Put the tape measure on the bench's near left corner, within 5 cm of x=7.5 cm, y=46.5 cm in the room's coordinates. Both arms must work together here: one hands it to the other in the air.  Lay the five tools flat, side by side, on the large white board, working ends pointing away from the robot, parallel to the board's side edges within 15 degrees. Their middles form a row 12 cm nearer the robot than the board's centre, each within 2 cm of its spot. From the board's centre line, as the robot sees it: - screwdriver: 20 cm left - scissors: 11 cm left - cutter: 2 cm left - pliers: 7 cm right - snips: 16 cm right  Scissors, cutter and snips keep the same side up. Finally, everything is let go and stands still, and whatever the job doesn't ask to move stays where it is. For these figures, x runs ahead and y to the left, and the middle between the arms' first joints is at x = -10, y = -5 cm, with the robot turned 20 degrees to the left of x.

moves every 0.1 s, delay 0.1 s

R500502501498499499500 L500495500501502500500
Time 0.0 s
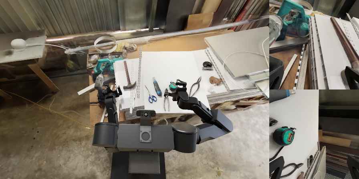C559 R574715385498540592501408540099e644722317 L458753406502537593596472509099e457780297

R499504502496496498500 L502490500502505500500
R501507507492494496500 L501478500503508500500
R506508512489493493500e509471505 L497466500505510501500e466495514
R507508515488493492500e508468508 L498458501508513502500e462493516
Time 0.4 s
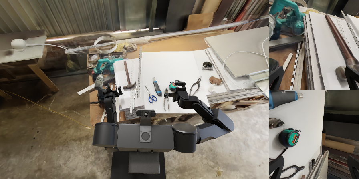C559 R573718386492548588495412547099e645719317 L460751405511537592595469501099e453779298

R510510515487493491500 L502462500508515502500
R507511516486492492500 L509471501508515501500
R507512516486492493500 L514477501508516501500
R505510517487492493500 L519483502507517501500
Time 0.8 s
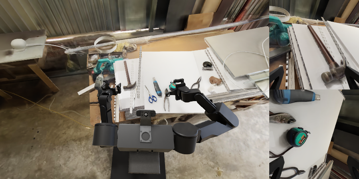C559 R575723390488567574475426563099e646709322 L465737405535526590591470473099e441777304

R504511516486491493500e495480521 L519486504506517501500
R500511517486490494500e493478524 L521489504505518500500
R503510516485491493500 L523490504506518501500
R502512515485491493500 L524491504506519501500
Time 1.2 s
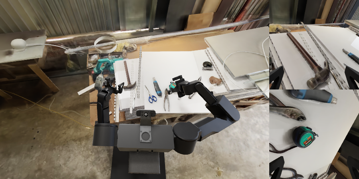C559 R577728394486582556459444572099e644702330 L473730406556517581582474449099e434774309

R501511517486491493500 L524492504505519500500
R501511516486492494500 L522492505505518501500
R501510517486492494500e484479528 L524492505505518501500
R501511515485491493500e482473528 L524492505505518500500
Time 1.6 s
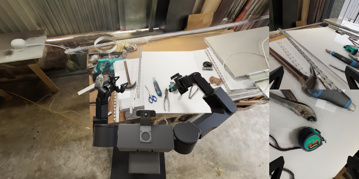C559 R578734398486592535444463574099e639694340 L483725406576510564565479426099e429770318

R504509517487491491500 L524491505504519500500
R502509516487491492500 L523493505504519501500
R502505511486490492500 L522492505505518501500
R501507511487490491500 L522493505504518500500
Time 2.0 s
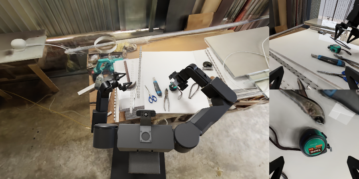C559 R580738404492598516431483571099e632679349 L493720406591504542542487410099e427764329

R498510507487490492500e466459524 L523494505504519500500
R497507504490493494500 L522494506504517501500
R505501505495496493500 L519495506503515501500
R503500504497499497500 L515497504502511501500
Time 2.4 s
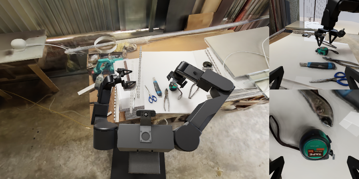C559 R580741406498600501423497564099e623667356 L501715406598500518518494402099e427758341

R502500502e488481503 L512499504501509501500
R499498503e489481502 L511498501501509500500
R501494504 L511498502501508500500
R501497503 L510498501501507500500
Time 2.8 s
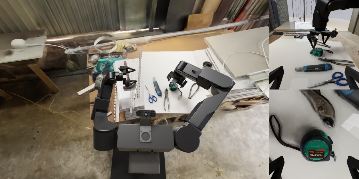C559 R580742406499600499423500564099e620662357 L504714407600500509509497400099e427753347

L510499501501506500500
R498499501e492486501 L510498501501506500500
Re491484500 L510497501501506500500
R503497502 L508498500501505500500
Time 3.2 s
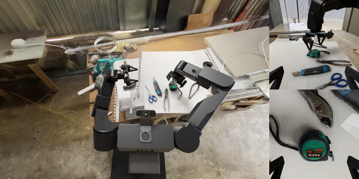C559 R580742406500600499423501564099e619660357 L508713407600500500500500400099e429750351

L505500500
L503502500
L502501499
L502500499
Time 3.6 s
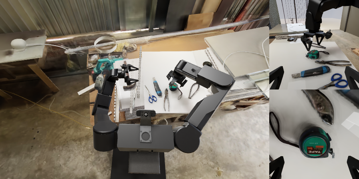C559 R580741406500600500423500564099e617659357 L508713408600500499499500400099e429749353

L502500498
hold
R501498501
hold
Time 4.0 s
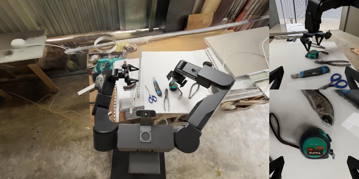C559 R580741406500600500423500564099e617658357 L509713407600500498498500400099e429749353

hold
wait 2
R500501499500500500491
R500503499500500500491
R499509499500500500495
